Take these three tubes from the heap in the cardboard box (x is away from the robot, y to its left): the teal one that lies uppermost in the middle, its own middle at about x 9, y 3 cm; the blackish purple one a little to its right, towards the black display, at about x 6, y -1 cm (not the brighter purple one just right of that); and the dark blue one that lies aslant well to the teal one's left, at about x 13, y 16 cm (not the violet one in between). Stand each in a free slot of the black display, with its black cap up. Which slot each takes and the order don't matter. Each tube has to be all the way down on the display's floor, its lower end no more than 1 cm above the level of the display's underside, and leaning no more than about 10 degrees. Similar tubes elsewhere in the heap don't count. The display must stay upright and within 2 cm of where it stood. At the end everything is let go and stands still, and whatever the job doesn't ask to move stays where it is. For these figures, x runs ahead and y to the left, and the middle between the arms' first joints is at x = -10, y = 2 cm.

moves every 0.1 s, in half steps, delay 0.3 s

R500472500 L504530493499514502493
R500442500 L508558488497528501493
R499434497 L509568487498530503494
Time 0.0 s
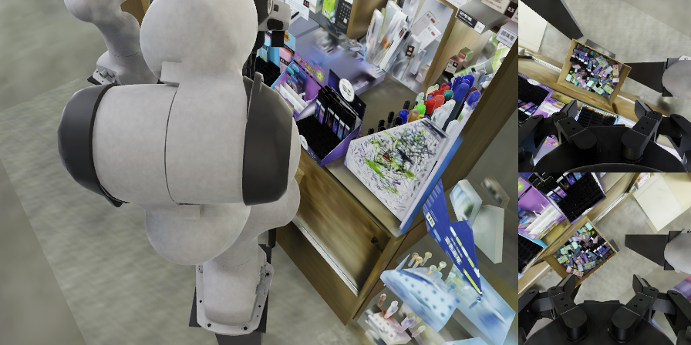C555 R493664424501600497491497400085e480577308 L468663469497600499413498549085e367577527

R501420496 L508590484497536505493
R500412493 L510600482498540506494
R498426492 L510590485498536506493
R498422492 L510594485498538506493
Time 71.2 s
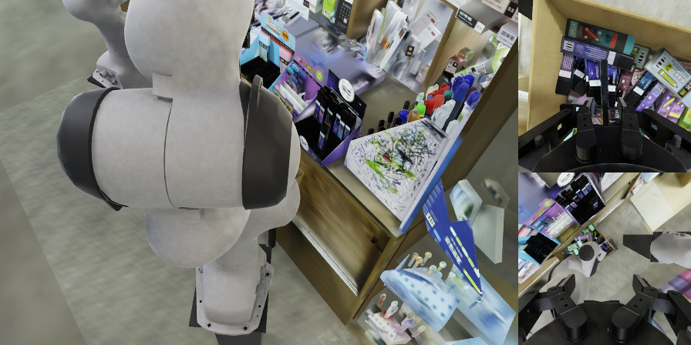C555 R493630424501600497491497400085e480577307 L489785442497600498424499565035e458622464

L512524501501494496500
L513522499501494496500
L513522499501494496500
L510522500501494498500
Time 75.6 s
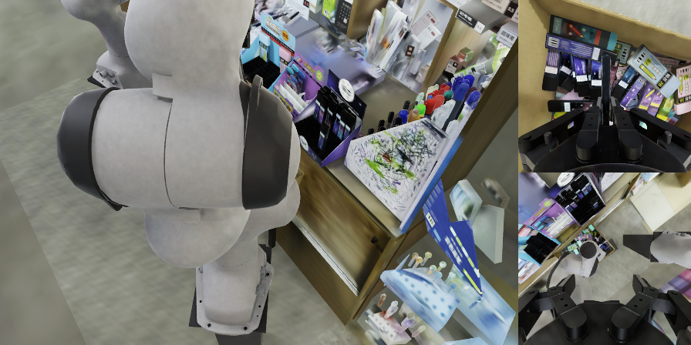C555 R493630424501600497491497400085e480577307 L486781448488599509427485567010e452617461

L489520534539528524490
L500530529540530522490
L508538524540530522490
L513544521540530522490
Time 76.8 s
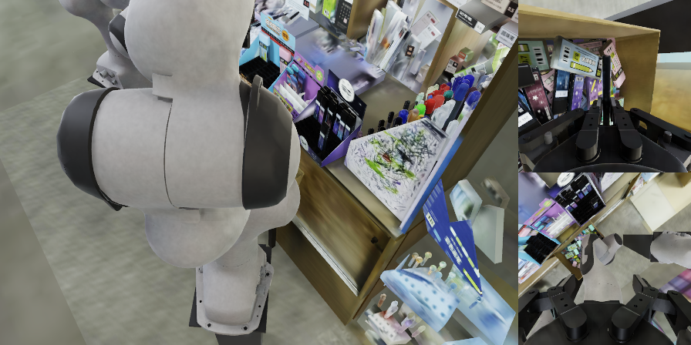C555 R493630424501600497491497400085e480577307 L474782461466567566470426560010e444634445

L522532500500508500490
L518528498500508500490
L516526498500508500490
L516526498500508500490
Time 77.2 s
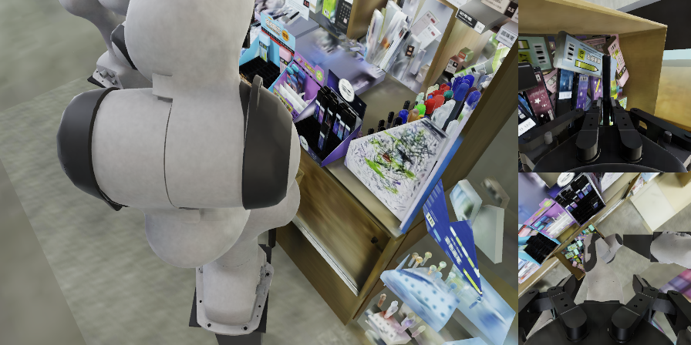C555 R493630424501600497491497400085e480577307 L474786462468565569472424559010e444639444

L516524498500508500490
L516524498500508500490
L516524498500508500490
L514524500502508501490
L512518501
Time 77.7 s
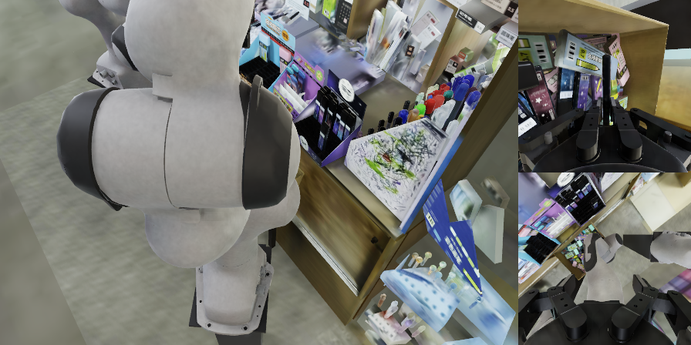C555 R493630424501600497491497400085e480577307 L474786462468565569472424559010e444640444

L507510500
hold
L500494500
L498492499
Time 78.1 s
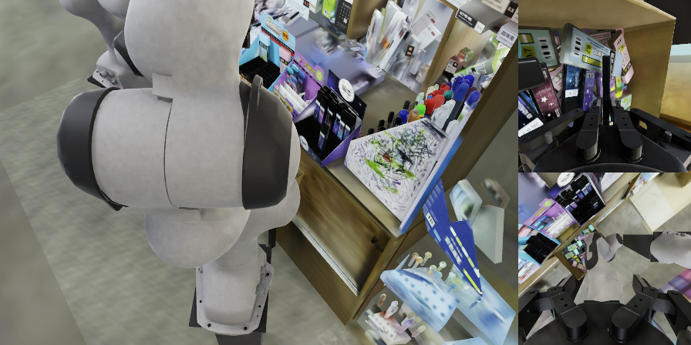C555 R493630424501600497491497400085e480577307 L476789462469565570474424559010e444643444

L497492501
L497494501
L497494501
L497494501
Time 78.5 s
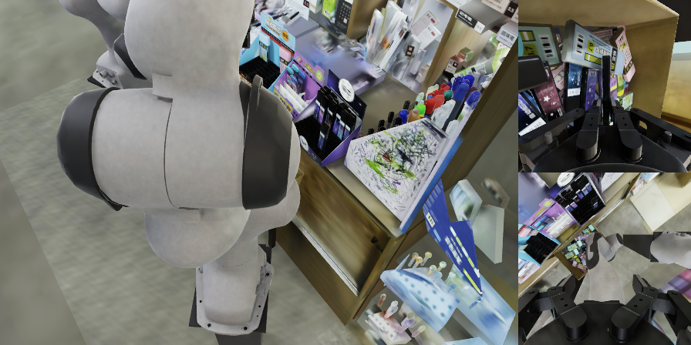C555 R493630424501600497491497400085e480577307 L477790462471564571475423559010e444644443

L498494499
L498494499
L498494499
L498494499
L498496499
L497496501
L496498502
L496500502
L496500502
L496500502
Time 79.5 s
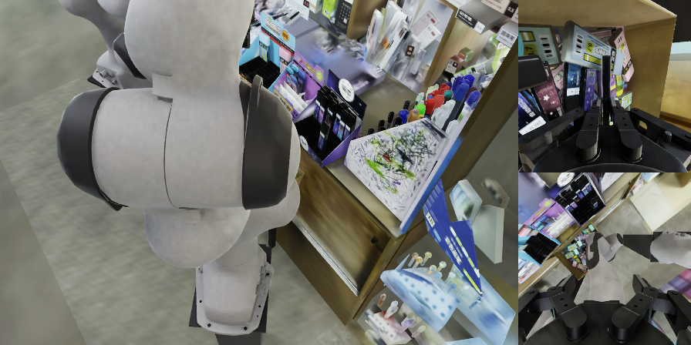C555 R493630424501600497491497400085e480577307 L477789461470564571475423559010e444644443

L496500502
hold
hold
hold
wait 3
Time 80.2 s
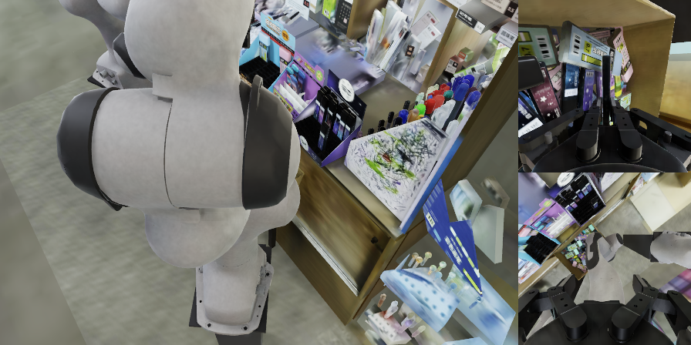C555 R493630424501600497491497400085e480577307 L476789462470564571475423559010e444644443

hold
L498502499497498501514
L499502497497498501509
L501500496497498501518
L502498494497498501509
L505490489497498501511
L506484485
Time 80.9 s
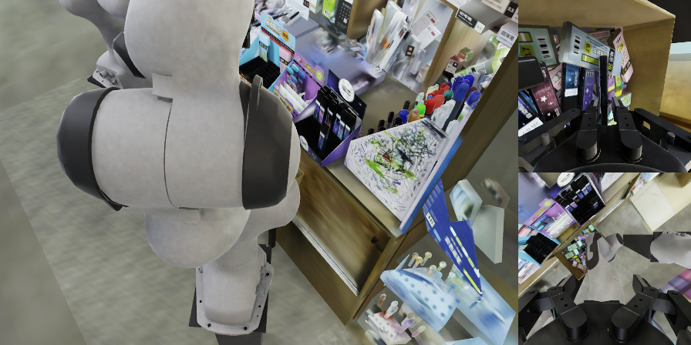C555 R493630424501600497491497400085e480577307 L476789462470564571475423559020e444643443

L508478481500498500506
L506474480
L503476485494498498500
L502482489485498494500
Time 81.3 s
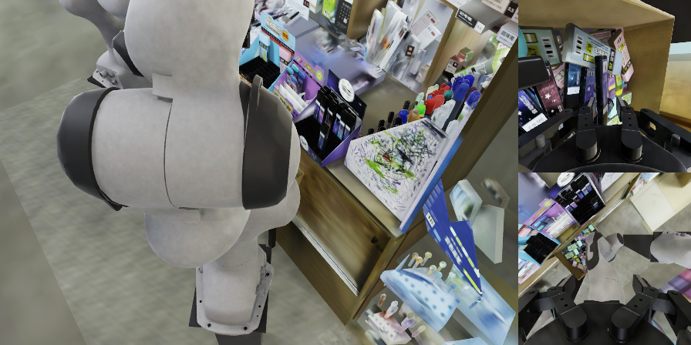C555 R493630424501600497491497400085e480577307 L477788460470565570474424560032e443642443

L496490499473496489500
L490492508464496485500
L484492516458494484500
L479490520455492484500
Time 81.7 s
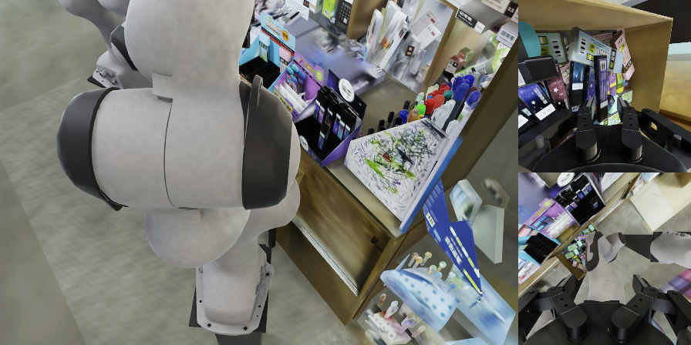C555 R493630424501600497491497400085e480577307 L479786457472569567473428563034e443638444

L479488520454490483500
L480488518454490483500
L483490518454492483500
L484490516455492484500
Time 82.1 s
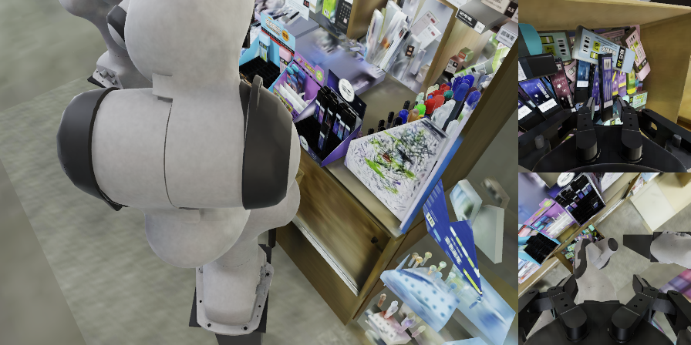C555 R493630424501600497491497400085e480577307 L479787458480584550466446577034e444628447

L486492517455492484500
L489492517455492484500
L493494517456492483500
L495496518456492483500
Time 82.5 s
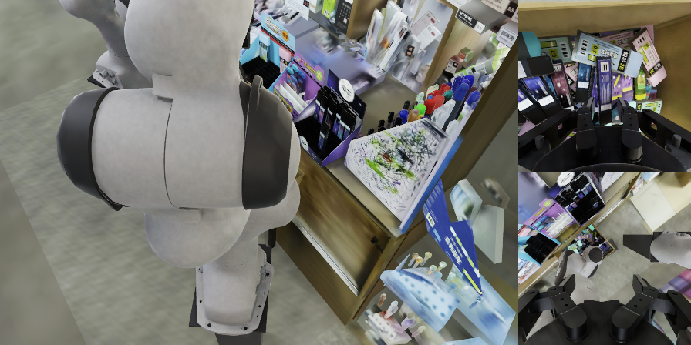C555 R493630424501600497491497400085e480577307 L477786460488595527459470586034e449621455

L497498515470494487500
L499502509485498494500
L502508501
L503512492
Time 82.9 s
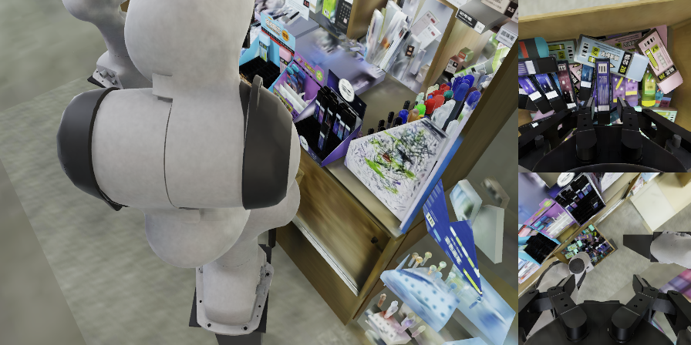C555 R493630424501600497491497400085e480577307 L475785462498600504454495589034e459619467

L503512488
L504512493
L508512498
L507512500
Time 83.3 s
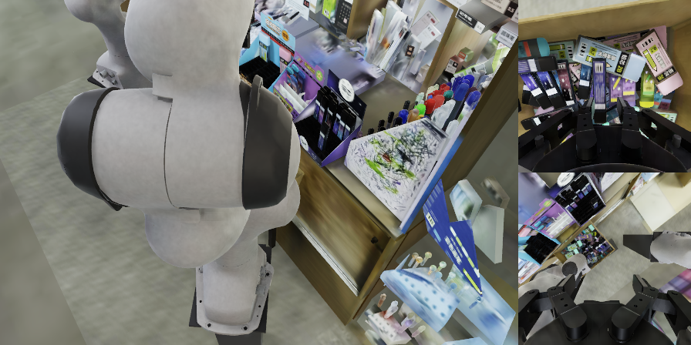C555 R493630424501600497491497400085e480577307 L474784464499600499453500588034e462619473

L506512502
L505512503
L501512506
L499508504
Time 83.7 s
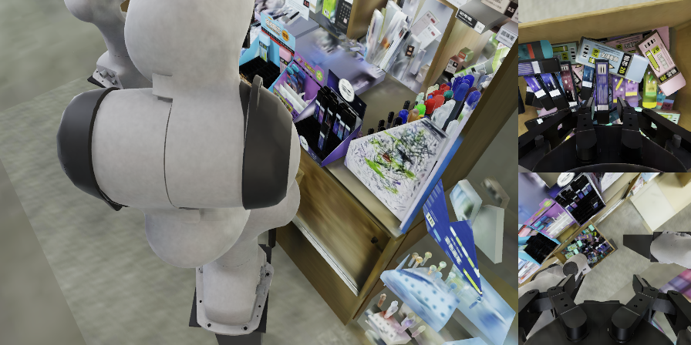C555 R493630424501600497491497400085e480577307 L475784463499600499454501589034e462619472

L499504502
hold
hold
hold
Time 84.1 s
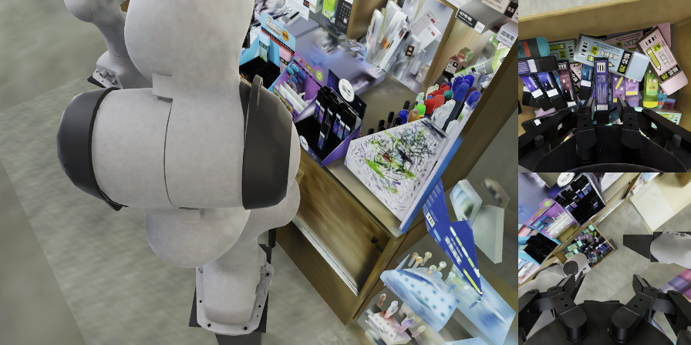C555 R493630424501600497491497400085e480577307 L475786463500600499454500589034e463621472

hold
hold
hold
hold
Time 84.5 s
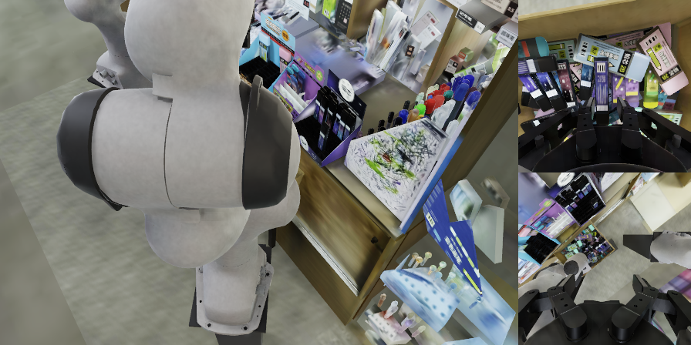C555 R493630424501600497491497400085e480577307 L475786463499600500454500589034e463621472

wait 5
L502502497499498502505
L504506493498498503505
L507512493498498503507
L508518491
L507524493
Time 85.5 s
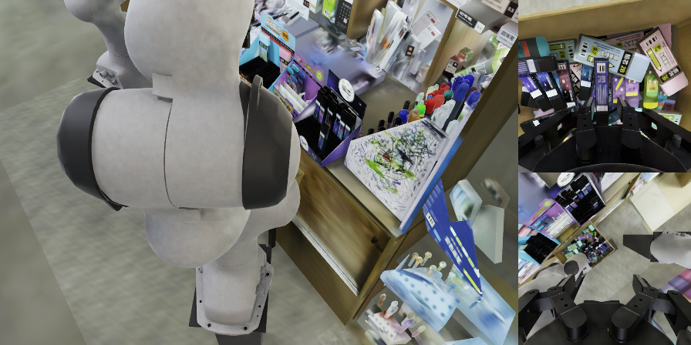C555 R493630424501600497491497400085e480577307 L475786463499600500454500589037e463621472

L503530495
L501534498
L500538500
L500540500
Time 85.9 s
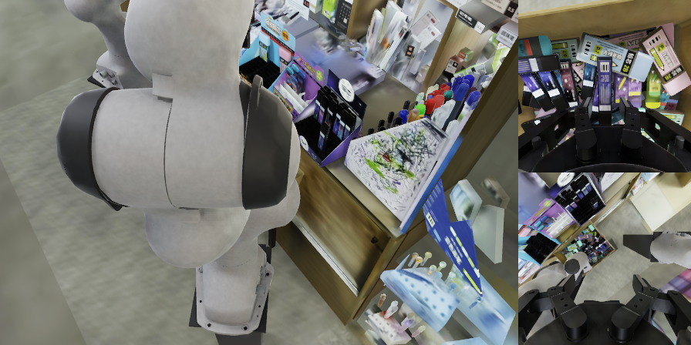C555 R493630424501600497491497400085e480577307 L476786462498600500454499589041e463622472

L501540498
L501534498
L503526499
L503522499
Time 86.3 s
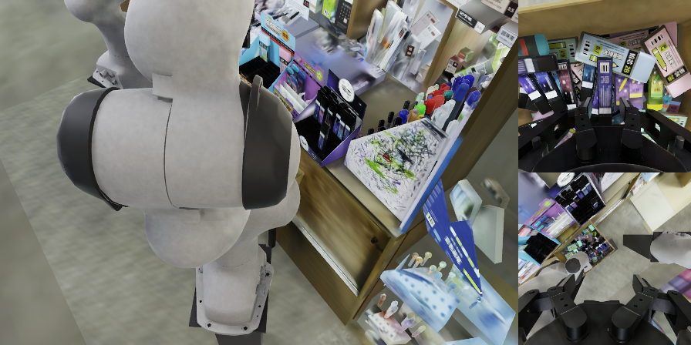C555 R493630424501600497491497400085e480577307 L476789462498600500454499589041e463624471

L504518498
L504516498
L503516499
L503516499
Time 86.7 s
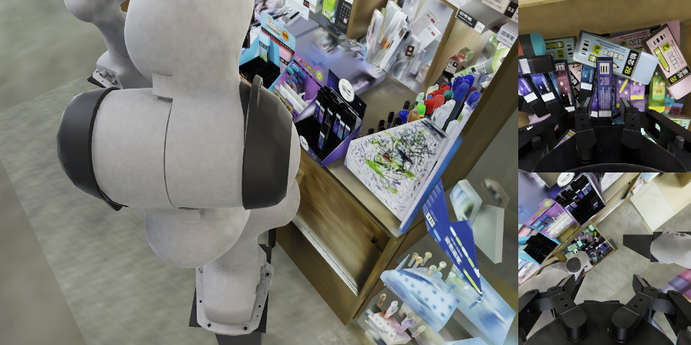C555 R493630424501600497491497400085e480577307 L476791462497600500454499589041e464626471

L501512498
L499508497
L499502494
L499498494
L501494496
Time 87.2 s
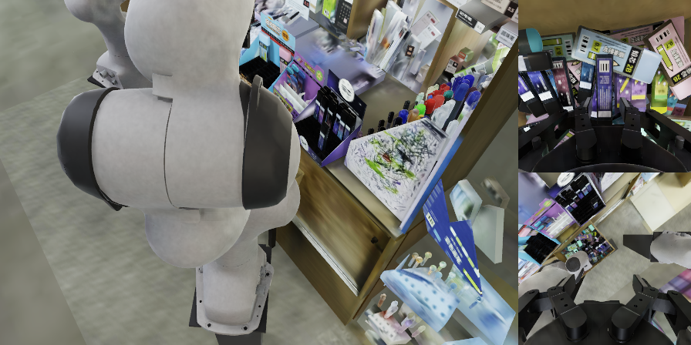C555 R493630424501600497491497400085e480577307 L476793462498600499453500588041e465628471

L501494498
L500494500
L501494503
L501494503
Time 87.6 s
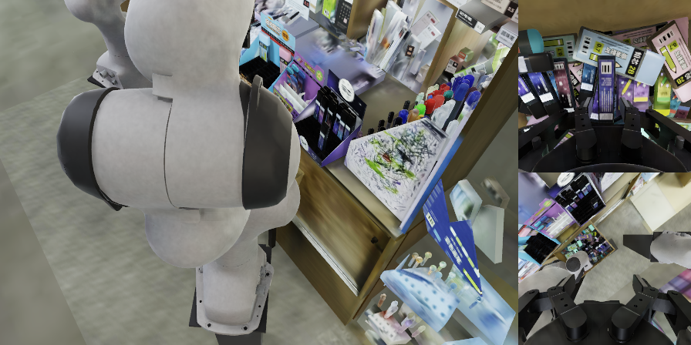C555 R493630424501600497491497400085e480577307 L476793462498600498453500588041e466629472

L499494502
L499494502
L499494502
L499496502
L501496503
L499496502
L499496502
L499496502
L498496503
L498496503
L497498505
L497498505
L498498503
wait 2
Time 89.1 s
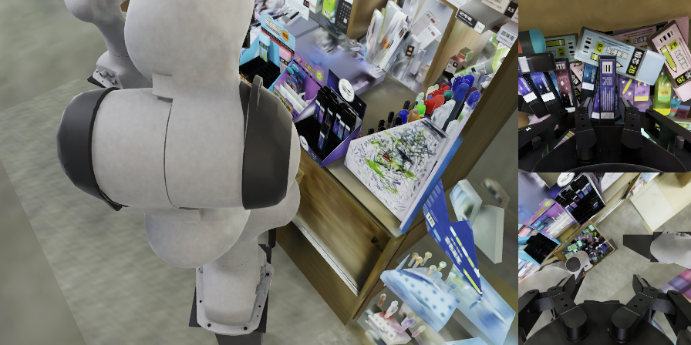C555 R493630424501600497491497400085e480577307 L476793461498600498453501588041e465628472

hold
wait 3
L500502500500500500460
L500502500500500500460
L500502500500500500460
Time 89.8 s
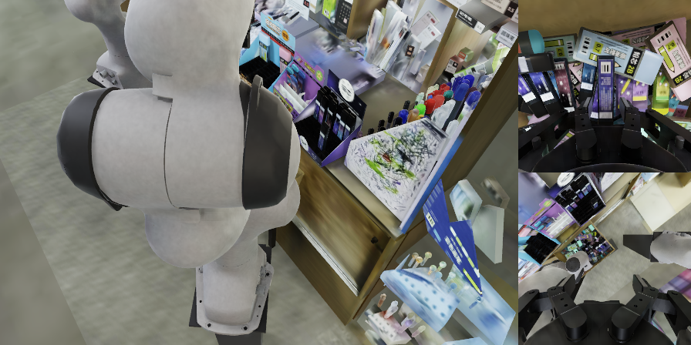C555 R493630424501600497491497400085e480577307 L476793462498600498453500588041e465628472

L500502500500500500475
L500502500500500500478
L500502500500500500478
L500502500500500500478
